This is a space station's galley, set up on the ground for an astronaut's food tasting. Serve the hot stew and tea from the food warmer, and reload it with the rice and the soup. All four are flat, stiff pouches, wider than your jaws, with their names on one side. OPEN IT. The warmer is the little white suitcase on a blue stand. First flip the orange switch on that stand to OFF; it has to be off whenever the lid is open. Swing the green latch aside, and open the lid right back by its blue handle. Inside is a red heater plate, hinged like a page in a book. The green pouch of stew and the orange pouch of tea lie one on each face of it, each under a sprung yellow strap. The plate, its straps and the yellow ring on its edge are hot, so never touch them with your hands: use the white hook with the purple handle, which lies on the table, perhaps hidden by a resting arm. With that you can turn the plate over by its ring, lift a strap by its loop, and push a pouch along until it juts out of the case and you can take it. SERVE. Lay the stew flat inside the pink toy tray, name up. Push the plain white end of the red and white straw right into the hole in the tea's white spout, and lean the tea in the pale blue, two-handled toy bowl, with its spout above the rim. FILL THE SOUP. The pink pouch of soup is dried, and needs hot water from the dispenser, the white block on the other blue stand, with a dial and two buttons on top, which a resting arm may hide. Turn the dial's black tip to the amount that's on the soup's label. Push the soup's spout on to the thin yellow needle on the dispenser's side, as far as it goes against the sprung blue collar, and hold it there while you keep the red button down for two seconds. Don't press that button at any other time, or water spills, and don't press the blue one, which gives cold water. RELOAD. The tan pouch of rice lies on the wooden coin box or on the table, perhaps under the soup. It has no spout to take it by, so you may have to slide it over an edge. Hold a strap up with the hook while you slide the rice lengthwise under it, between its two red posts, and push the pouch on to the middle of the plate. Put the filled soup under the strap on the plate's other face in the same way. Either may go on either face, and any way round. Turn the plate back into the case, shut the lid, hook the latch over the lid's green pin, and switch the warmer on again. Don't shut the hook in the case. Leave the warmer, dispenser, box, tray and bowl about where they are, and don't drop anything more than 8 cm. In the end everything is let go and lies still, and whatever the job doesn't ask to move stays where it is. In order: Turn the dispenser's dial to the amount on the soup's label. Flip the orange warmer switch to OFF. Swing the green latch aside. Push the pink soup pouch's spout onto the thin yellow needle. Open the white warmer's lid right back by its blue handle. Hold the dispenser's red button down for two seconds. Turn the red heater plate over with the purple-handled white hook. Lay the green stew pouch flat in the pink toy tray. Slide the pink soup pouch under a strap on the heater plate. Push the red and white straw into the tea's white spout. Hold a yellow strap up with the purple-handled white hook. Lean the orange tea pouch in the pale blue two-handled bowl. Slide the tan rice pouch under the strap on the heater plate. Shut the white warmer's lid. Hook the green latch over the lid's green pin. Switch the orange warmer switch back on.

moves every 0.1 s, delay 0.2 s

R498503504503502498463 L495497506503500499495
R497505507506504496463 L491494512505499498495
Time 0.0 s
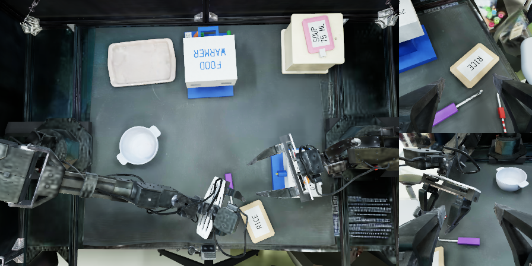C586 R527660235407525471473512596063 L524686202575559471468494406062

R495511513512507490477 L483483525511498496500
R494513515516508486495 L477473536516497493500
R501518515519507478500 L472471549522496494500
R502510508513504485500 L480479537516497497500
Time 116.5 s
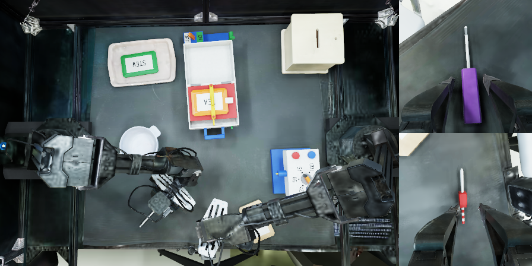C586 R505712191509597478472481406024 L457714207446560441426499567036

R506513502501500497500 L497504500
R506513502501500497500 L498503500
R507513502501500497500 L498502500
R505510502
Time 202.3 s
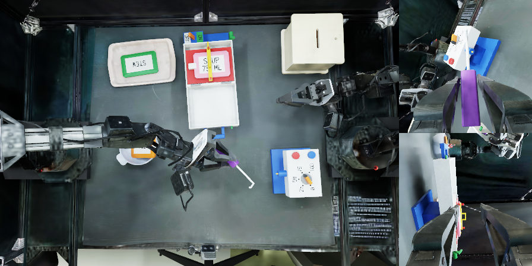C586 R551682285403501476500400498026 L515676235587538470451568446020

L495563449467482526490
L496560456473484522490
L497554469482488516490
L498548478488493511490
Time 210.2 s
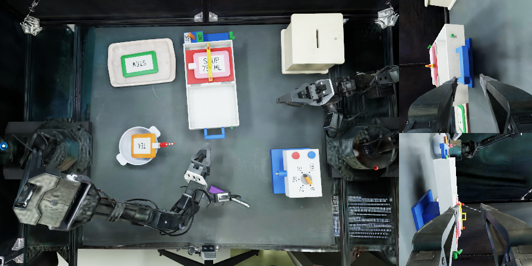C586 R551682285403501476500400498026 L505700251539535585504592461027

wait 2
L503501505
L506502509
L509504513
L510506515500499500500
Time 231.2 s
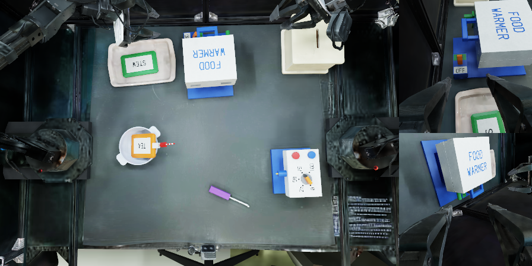C586 R542656327428566478431428508045 L470674332581559504507496400045

hold
hold
hold
hold
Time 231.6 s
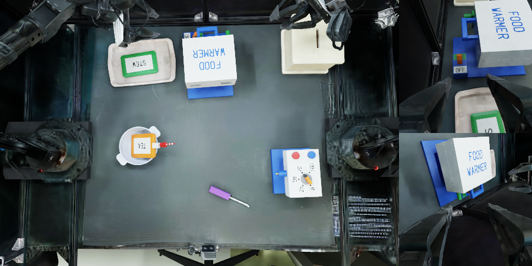C586 R542656327428566478431428508045 L470674332581559504508496400045

hold
hold
hold
hold
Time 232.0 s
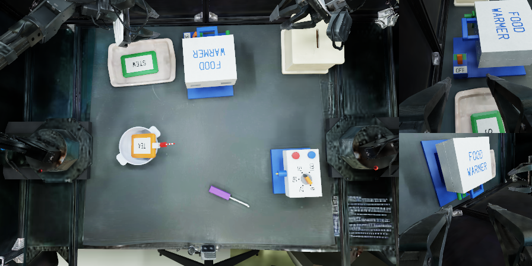C586 R542656327428566478431428508045 L470674332581559504508496400045

hold
hold
hold
hold
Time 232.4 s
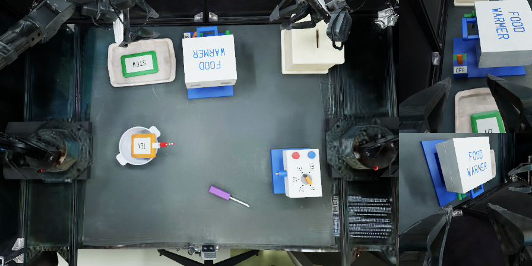C586 R542656327428566478431428508045 L470674332581559504508496400045

done
